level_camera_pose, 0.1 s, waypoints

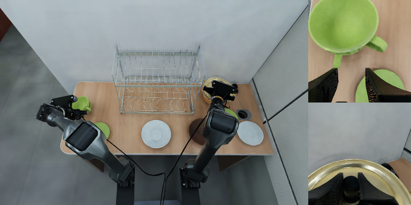R 374 819 590, 37 34 86, 91 2 -40, 22. L -376 839 409, 15 92 37, 97 -20 11, 39. Camera 936, 1 86 51, 100 -1 0
R594705398537534586591502460022 L406710352515592537597480511039

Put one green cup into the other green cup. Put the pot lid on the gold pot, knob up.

R593703398537532587592502460001 L399717352507584554600497491040
